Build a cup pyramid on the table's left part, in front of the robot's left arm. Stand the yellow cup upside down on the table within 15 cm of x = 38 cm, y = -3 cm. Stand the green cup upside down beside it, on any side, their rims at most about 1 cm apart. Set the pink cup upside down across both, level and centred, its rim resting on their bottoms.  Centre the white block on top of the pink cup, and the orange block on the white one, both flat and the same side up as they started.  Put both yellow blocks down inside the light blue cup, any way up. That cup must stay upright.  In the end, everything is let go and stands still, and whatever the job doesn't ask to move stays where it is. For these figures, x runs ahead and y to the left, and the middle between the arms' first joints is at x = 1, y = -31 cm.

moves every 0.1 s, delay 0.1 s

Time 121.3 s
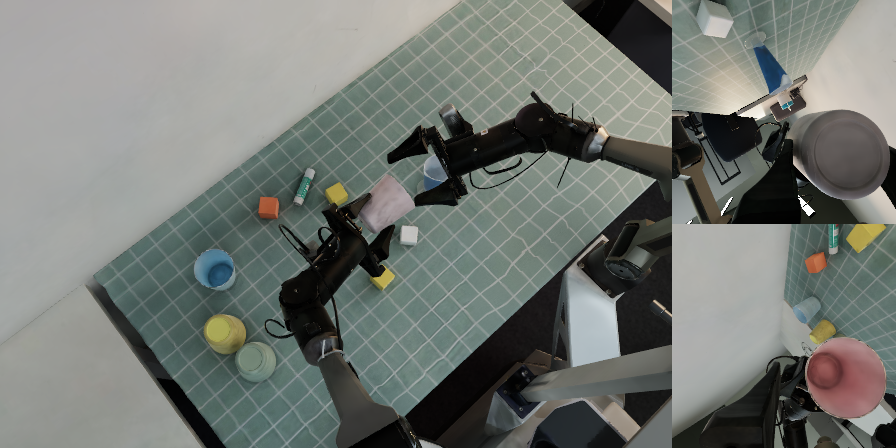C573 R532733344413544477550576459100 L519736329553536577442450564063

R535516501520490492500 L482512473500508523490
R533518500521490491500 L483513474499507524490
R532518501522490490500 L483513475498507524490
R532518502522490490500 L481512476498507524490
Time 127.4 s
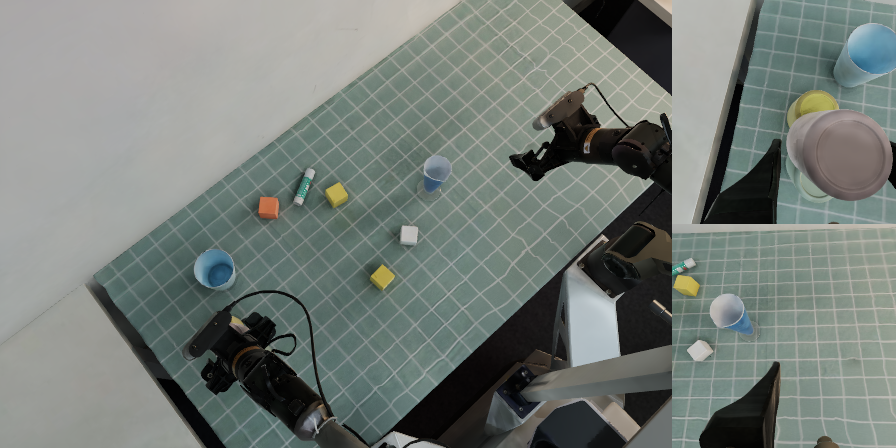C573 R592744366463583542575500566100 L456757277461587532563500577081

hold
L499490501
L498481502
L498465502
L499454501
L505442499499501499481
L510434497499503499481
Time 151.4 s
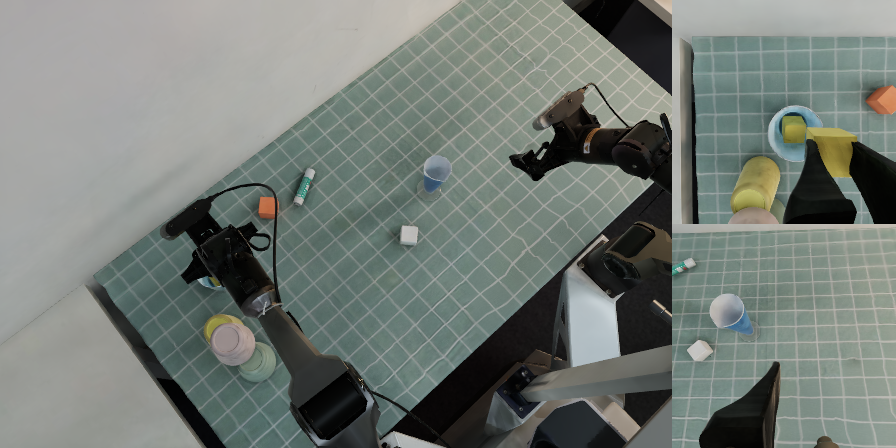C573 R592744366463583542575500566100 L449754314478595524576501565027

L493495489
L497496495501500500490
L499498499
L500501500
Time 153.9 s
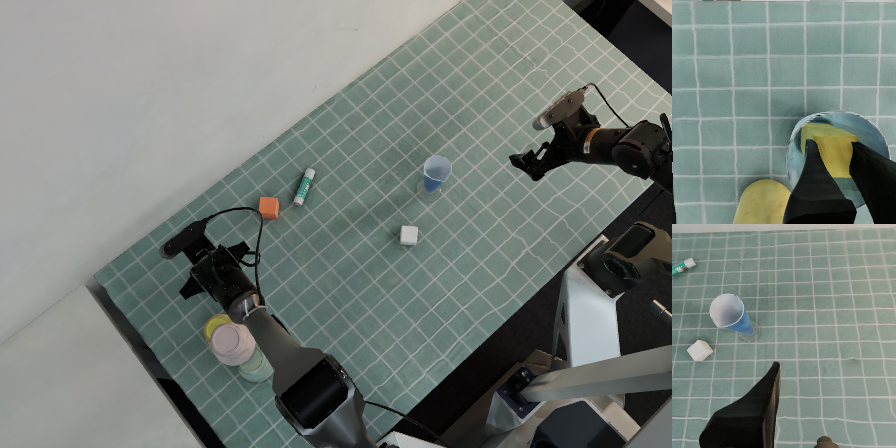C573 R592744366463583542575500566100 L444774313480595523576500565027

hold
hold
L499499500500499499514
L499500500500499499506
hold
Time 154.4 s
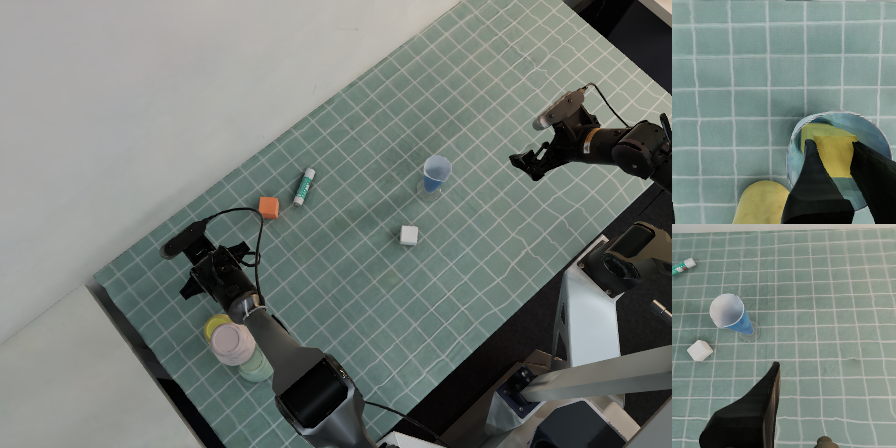C573 R592744366463583542575500566100 L444775313480595524576500565032

hold
L499498500
L500498500
hold
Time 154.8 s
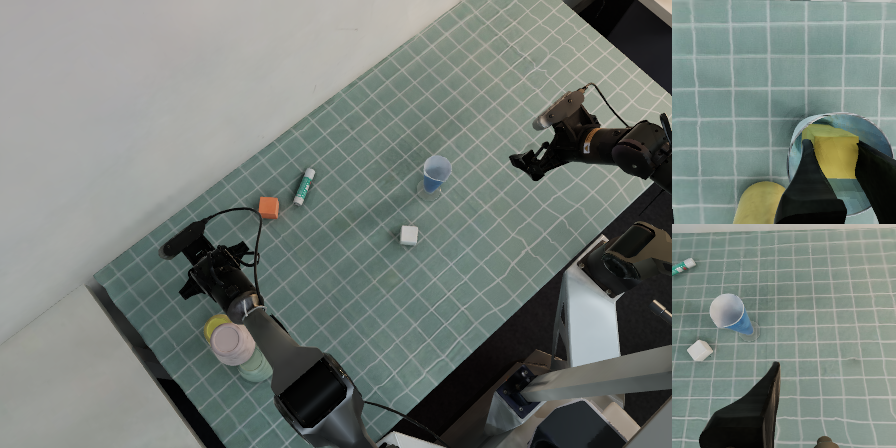C573 R592744366463583542575500566100 L444775313480595524575500566033

L501490499
L501482499
L502468498
L504456497
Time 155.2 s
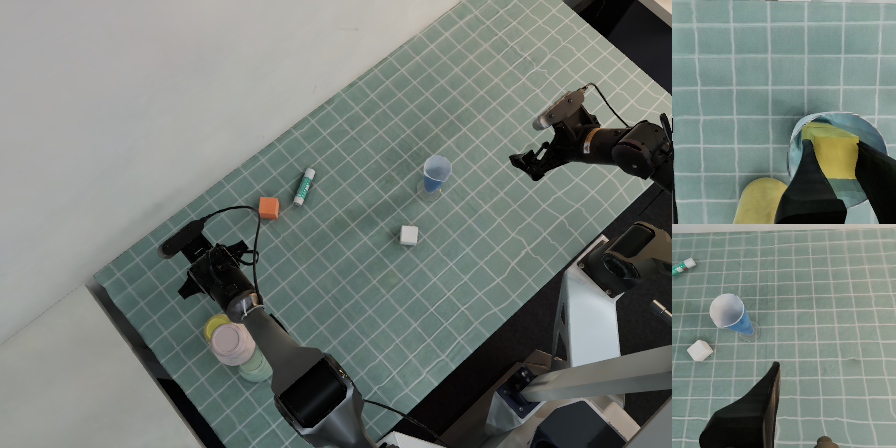C573 R592744366463583542575500566100 L444773313481596523575500566033

L519452506501504502529
L533454514502508502529
L542472521502511502516
L544487523501512501500
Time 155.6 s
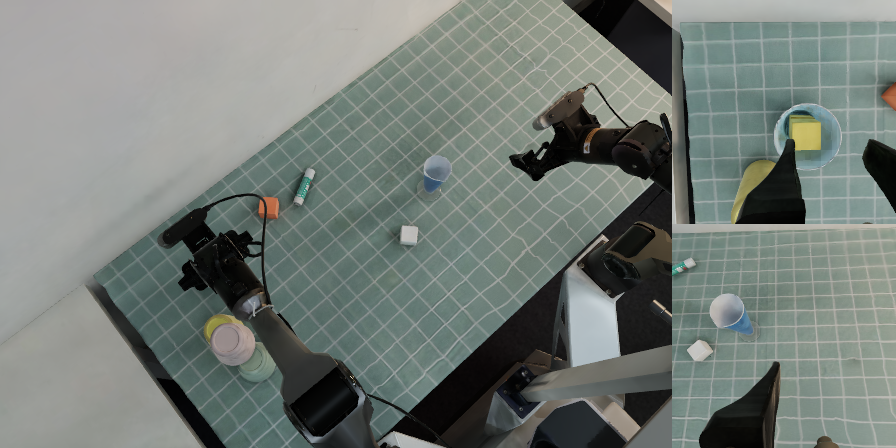C573 R592744366463583542575500566100 L449760315481595524578499562061

L542498523501511501500
L541503520501511501500
L541503519501510502500
L540502520502510503500
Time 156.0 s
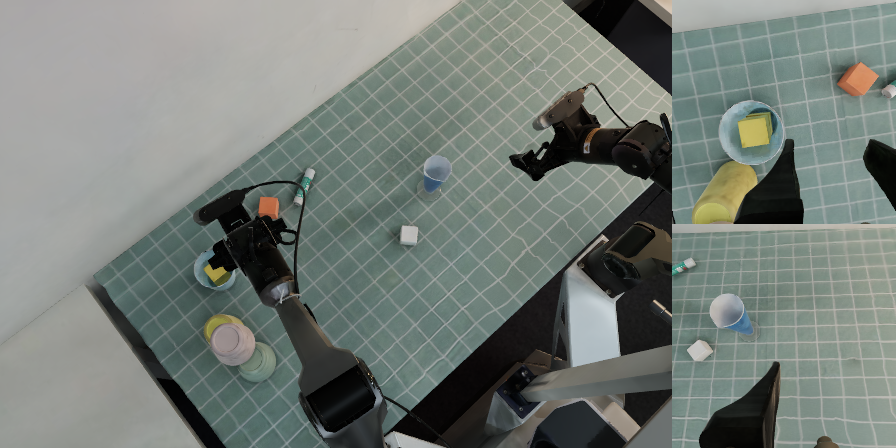C573 R592744366463583542575500566100 L463760323485595526586499552061

L541501519503510503500
L541501518503511503500
L542501517503511502500
L542501515503511502500
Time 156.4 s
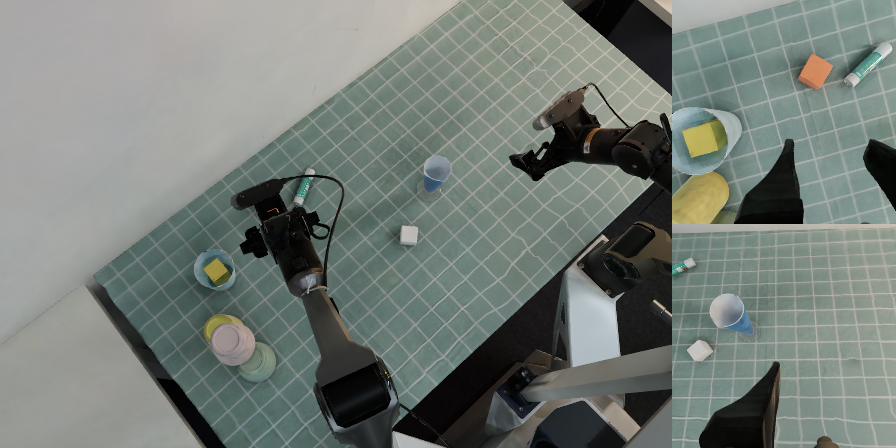C573 R592744366463583542575500566100 L477762329488595529591499541061

L543501513504511502500
L543502512504511502500
L543501510504511502500
L543501508503511502500
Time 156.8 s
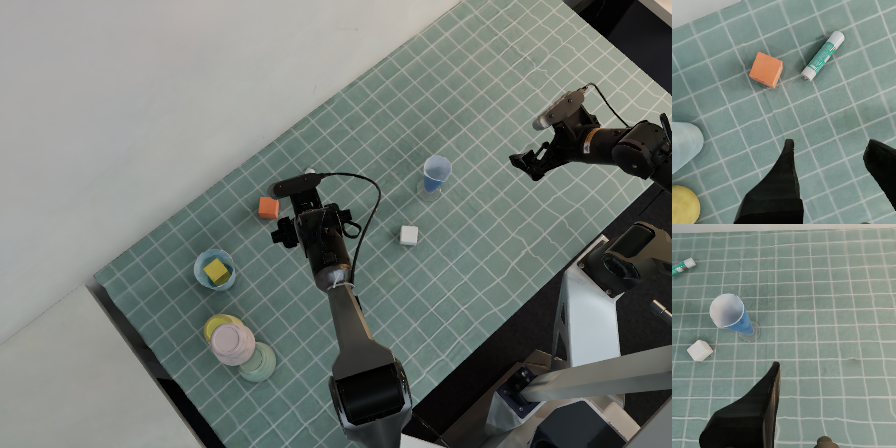C573 R592744366463583542575500566100 L491764333492594532596499529061

L544501507503511502500
L544501506504511502500
L544501504504511502500
L545501503504511502500
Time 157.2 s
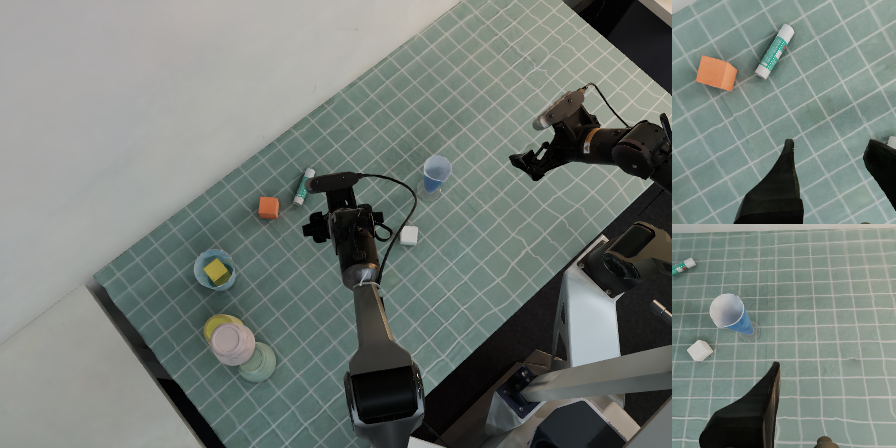C573 R592744366463583542575500566100 L506766334495594534599499517061

L545501501504511501500
L545501499504511501500
L544501498504511501500
L530499499504508501500
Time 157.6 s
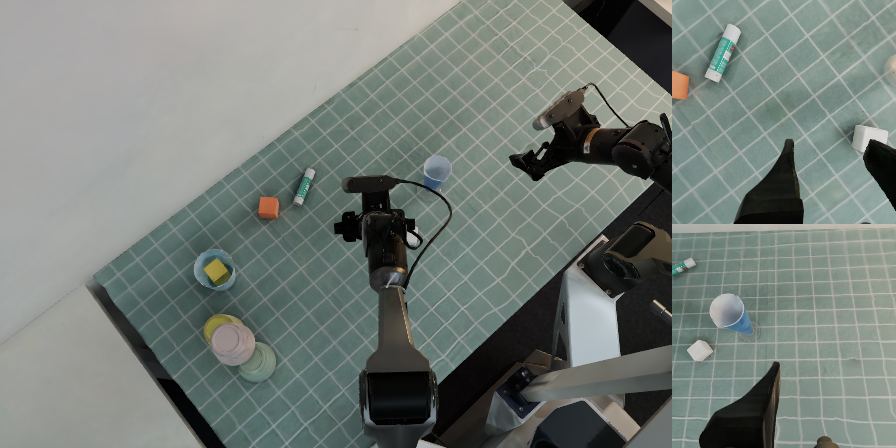C573 R592744366463583542575500566100 L521768334499594535600499505061

L526499499504507501500
L523500498503506501500
L524500497503506501500
L523500497503506500500
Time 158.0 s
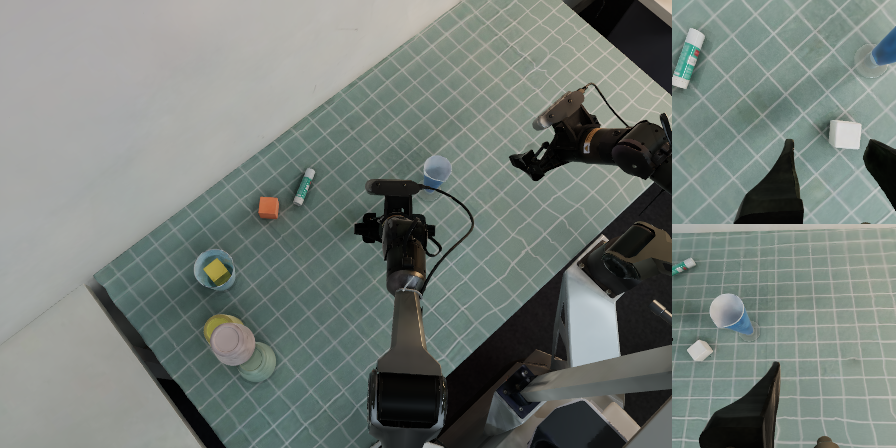C573 R592744366463583542575500566100 L530769333502593536600499497061

L518499498503505500500
L512501499503504500500
L509503500503503501500
L507504500503502501500
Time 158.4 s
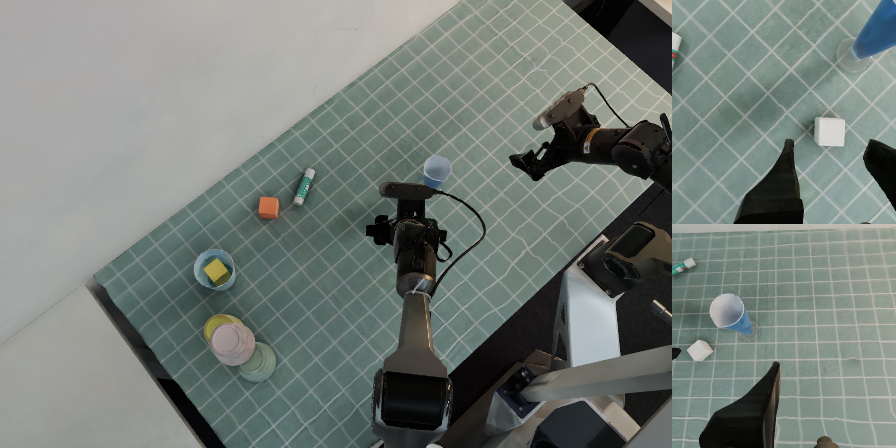C573 R592744366463583542575500566100 L535770332504593537600499493061

L507505500503502500500
L506506500502502500500
L505507499
L505505499
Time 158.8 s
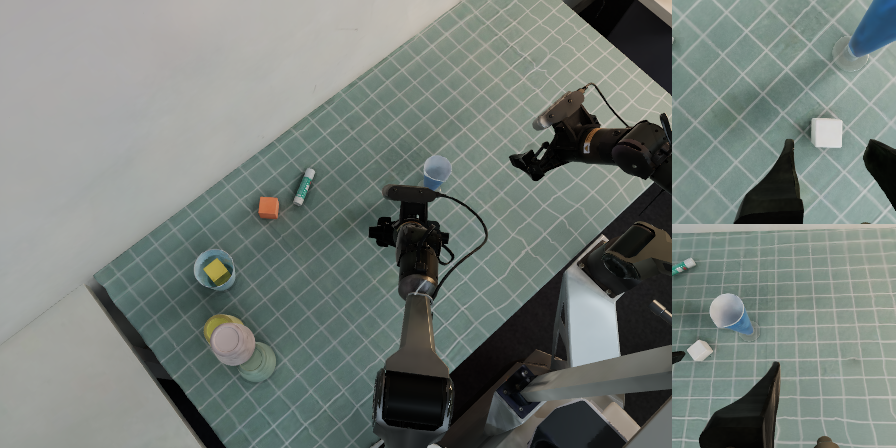C573 R592744366463583542575500566100 L536772332504592538600499492061

L504504499
L504503500
L503503500
L503503500
L503502500
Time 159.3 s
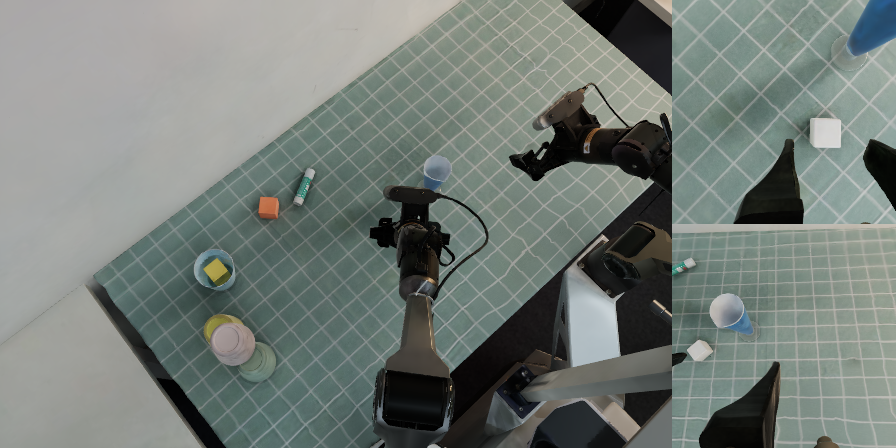C573 R592744366463583542575500566100 L536772332504592538600499491061

L502502500
hold
hold
hold
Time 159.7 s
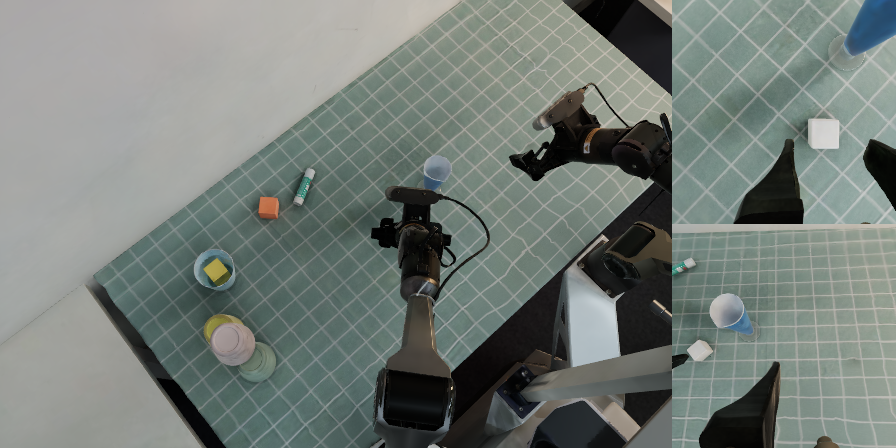C573 R592744366463583542575500566100 L537773332505592539600499490061

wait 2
L504514501
L507529503
L507527502
L504527503500500501500
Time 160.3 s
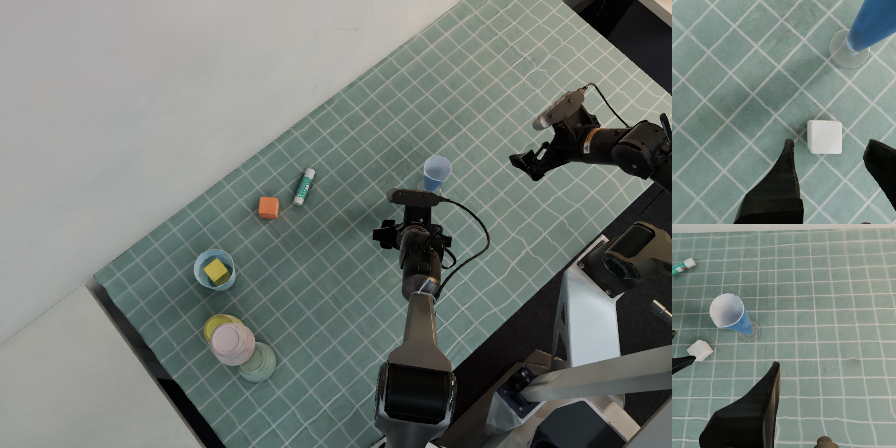C573 R592744366463583542575500566100 L538778332504592539600499490061

L502524504
L501521505
L501517503
L501509502
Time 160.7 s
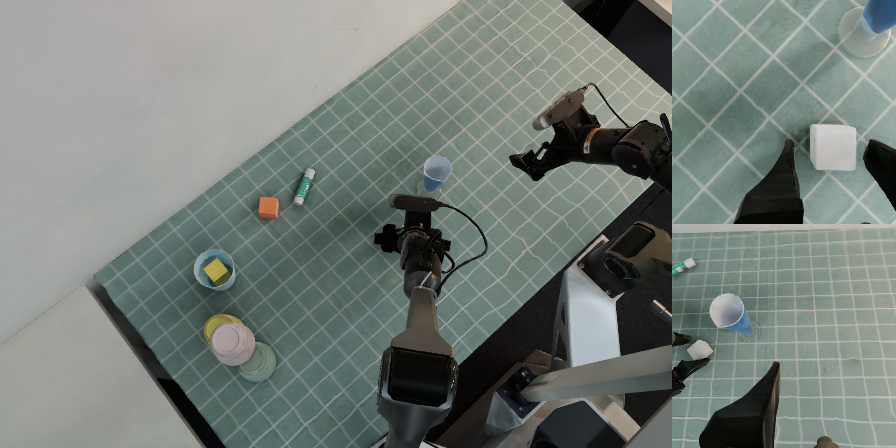C573 R592744366463583542575500566100 L539787333503592539600500490061

L501503501
hold
hold
L500500500501500500460
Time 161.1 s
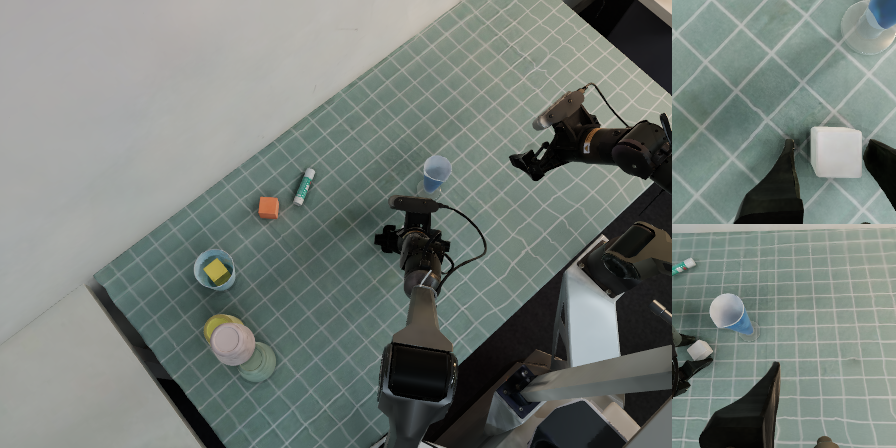C573 R592744366463583542575500566100 L539788333503592539600500490061

L500500501501500500460
L500499501500500500460
L500499500500500500468
L500499500500500500468
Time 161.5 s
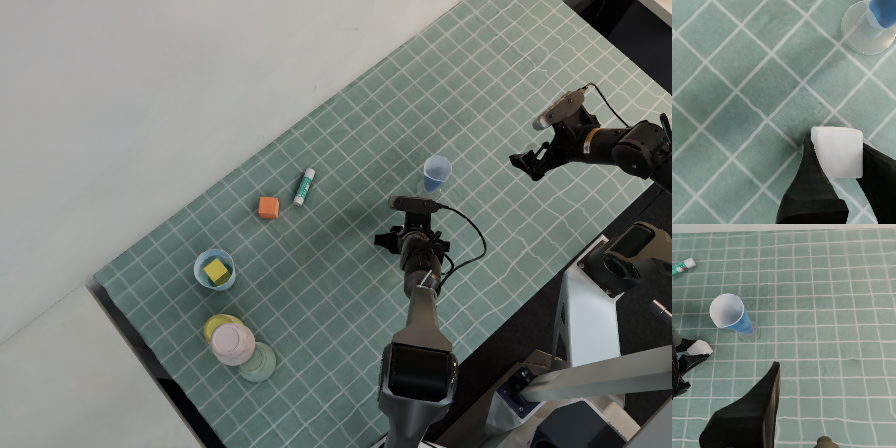C573 R592744366463583542575500566100 L539788333503592539600500490032

L500499500500500500468
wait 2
L500490501
L499481501
L493467501500499500490
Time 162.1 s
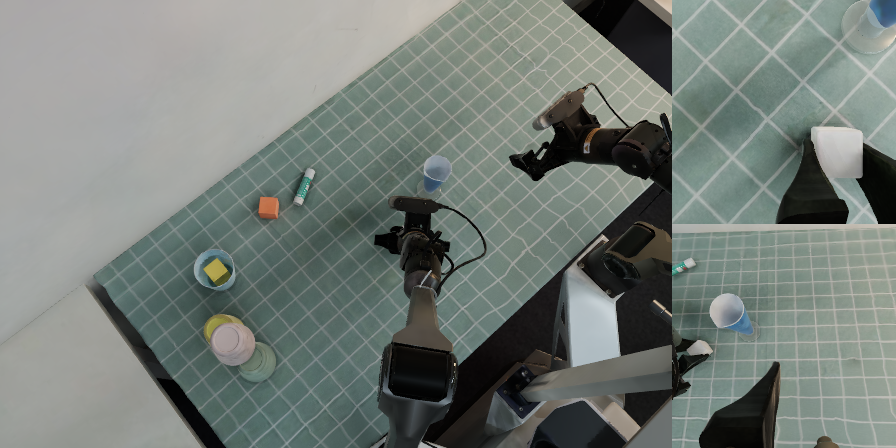C573 R592744366463583542575500566100 L539788333503592539600501490032

L488455501501497500490
L469453499502492499490
L452455497501488499490
L447465494501487500490
